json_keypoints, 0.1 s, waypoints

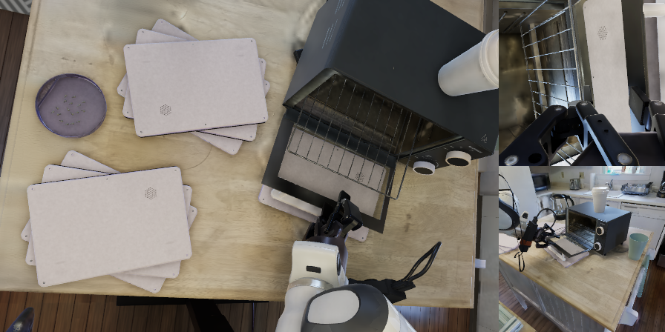R 432 -141 92, 65 -50 -57, -46 33 -82, 42. Camera 454 202 735, 7 -26 -96, -3 -97 26
{"arm": {"points": [353.4, -80.6, 160.5, 445.8, -151.3, 117.7, 417.3, -130.6, 66.8]}}

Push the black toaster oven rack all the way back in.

{"arm": {"points": [361.8, -88.1, 164.5, 455.0, -160.6, 126.7, 428.6, -140.4, 74.1]}}
